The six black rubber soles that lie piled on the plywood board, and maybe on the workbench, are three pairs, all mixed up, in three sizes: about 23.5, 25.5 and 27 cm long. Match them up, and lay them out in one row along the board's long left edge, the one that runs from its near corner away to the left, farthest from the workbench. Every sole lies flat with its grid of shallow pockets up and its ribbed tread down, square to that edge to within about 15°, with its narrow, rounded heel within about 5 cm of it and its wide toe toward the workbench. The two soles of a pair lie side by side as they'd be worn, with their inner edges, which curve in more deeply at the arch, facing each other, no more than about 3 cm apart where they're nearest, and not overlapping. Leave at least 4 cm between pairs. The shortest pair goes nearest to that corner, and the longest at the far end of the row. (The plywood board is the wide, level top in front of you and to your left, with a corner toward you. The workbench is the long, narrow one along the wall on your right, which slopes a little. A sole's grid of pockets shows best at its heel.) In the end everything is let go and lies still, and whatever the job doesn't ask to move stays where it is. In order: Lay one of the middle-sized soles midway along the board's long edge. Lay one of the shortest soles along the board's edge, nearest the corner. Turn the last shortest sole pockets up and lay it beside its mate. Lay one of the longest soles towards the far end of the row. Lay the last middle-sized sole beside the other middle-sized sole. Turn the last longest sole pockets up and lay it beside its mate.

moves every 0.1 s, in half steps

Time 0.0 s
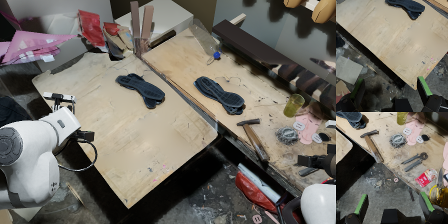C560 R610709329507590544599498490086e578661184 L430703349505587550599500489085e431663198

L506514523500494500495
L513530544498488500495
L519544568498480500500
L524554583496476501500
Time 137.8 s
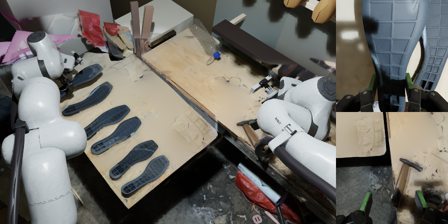C560 R581735378479594527578500563075e587635248 L383789447504600503570499428046e414692334

L481568498494500509490
L483558495494500509490
L482552493496498509490
L482550493495498507490
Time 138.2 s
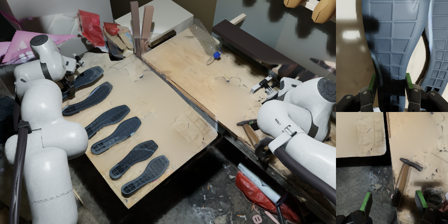C560 R581735377479594527578500563075e587635248 L383794448503600503570500428046e414696335

L482550491493498507490
L484550489493500507490
L484552491493500507490
L486548490493500507490
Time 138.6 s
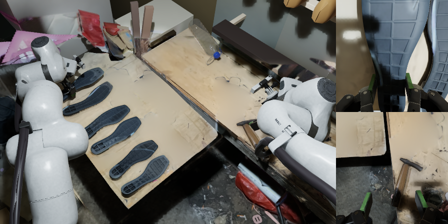C560 R581735377479594527578500563075e587635248 L383796448503600503570500428046e414697336

L484542491495500507490
L484538491495500507490
L486534490495500507490
L486532489493500507490
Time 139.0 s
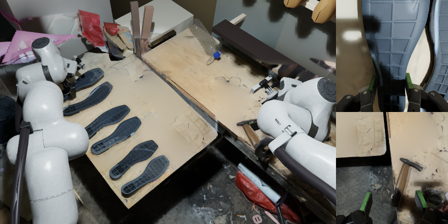C560 R581735377479594527578500563075e587635248 L383798448502600503570500428046e414698336

L486532489493500507490
L488530490495500505490
L493520493
L495510497
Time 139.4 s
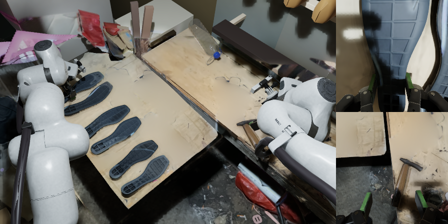C560 R581735377479594527578500563075e587635248 L381802447500600501569500428046e414700336

hold
hold
hold
hold
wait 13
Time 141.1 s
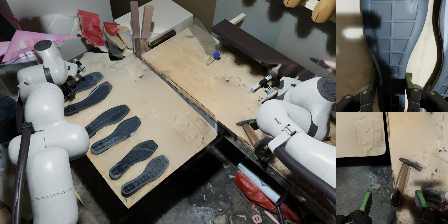C560 R581735378479594527578500563075e587635248 L381802447500600501570501428046e414701336

L502498498498500500516
L502498498498500500516
L502498500500500500516
L500498502500500500511
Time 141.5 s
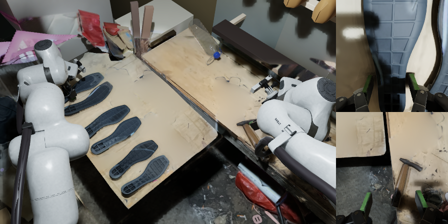C560 R581735378479594527578500563075e587635248 L381801447500600500570500428061e414701336

hold
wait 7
L500476500
L500448500
L504408491502500500511
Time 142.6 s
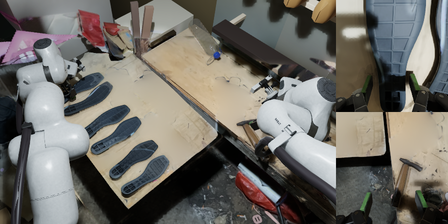C560 R581735378479594527578500563075e587635248 L381799447500600500569500428063e414699336

L509374482502500498511
L522362453503500495510
L535362426504500491500
L550376399508500486500
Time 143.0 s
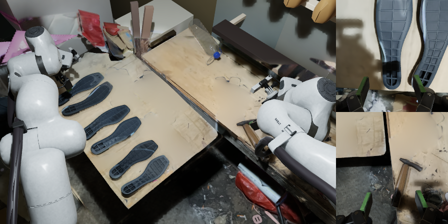C560 R581735378479594527578500563075e587635248 L381779445500600503570502429074e415685331

L561386382511500484500
L569396373515502481500
L572400366517504481500
L557432391513504485500
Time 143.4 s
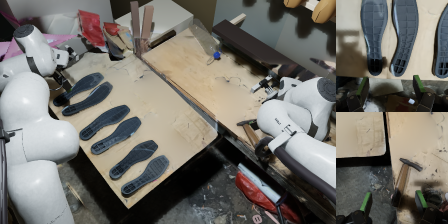C560 R581735378479594527578500563075e587635248 L389763432507600507571500430074e418664318

L554434390514504487500
L556434389516504487500
L563430382519504484500
L565422371521502484500
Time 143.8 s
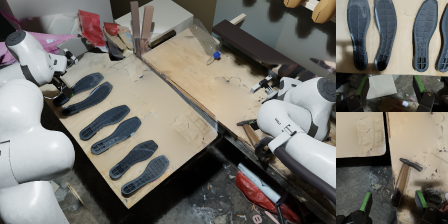C560 R581735378479594527578500563075e587635248 L396754419514598511571498429074e421650304

L559428375520502486500
L555436382520502488500
L547450397519502490500
L536468424517502493500
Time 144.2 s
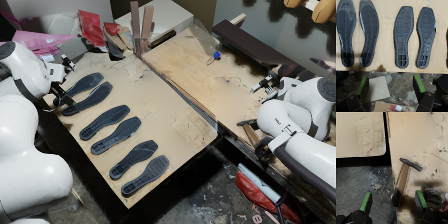C560 R581735378479594527578500563075e587635248 L403744404520597516571497429074e426641287

L529476437515502495500
L523480449513502495500
L520482457514500497500
L516484464514500497500
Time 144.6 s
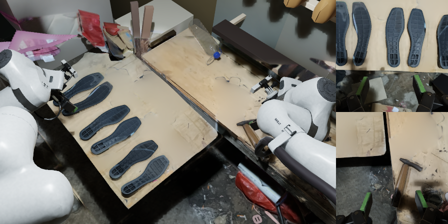C560 R581735378479594527578500563075e587635248 L407741396522596518570497429074e428638278

L515486471514500497500
L512488475512502498500
L508488478512502498500
L507490482512502498500
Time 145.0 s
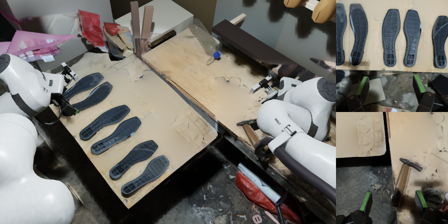C560 R581735378479594527578500563075e587635248 L409739393524595519570497429074e430637274

L507490482512500498500
L507490482510500498500
L506492487510500500500
L503494493510500500500
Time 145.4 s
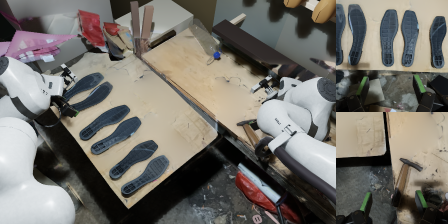C560 R581735378479594527578500563075e587635248 L410738391524595520570497429074e431636271

L502496498510500500500
L500498500510500500500
L498498502510500500500
L498498502508500500500
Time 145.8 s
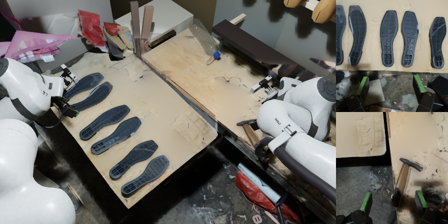C560 R581735378479594527578500563075e587635248 L410738390524595522571498429074e431636270

L498500500506502501500
hold
hold
hold
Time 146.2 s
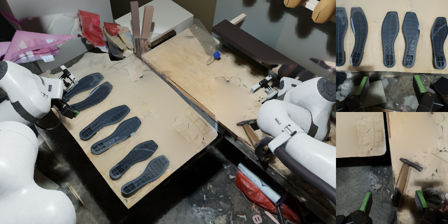C560 R581735378479594527578500563075e587635248 L410738390524594524570500429074e431636269

hold
hold
hold
hold
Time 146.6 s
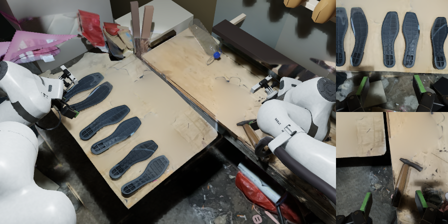C560 R581735378479594527578500563075e587635248 L410738390524594524570500428074e431636269

hold
hold
hold
hold
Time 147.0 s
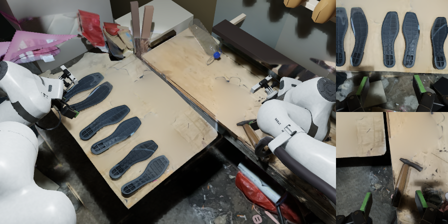C560 R581735378479594527578500563075e587635248 L410738390524594524570500428074e431636269

hold
hold
hold
hold
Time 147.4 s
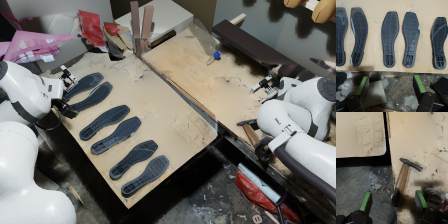C560 R581735378479594527578500563075e587635248 L410738390524594524570500428074e431636269

done
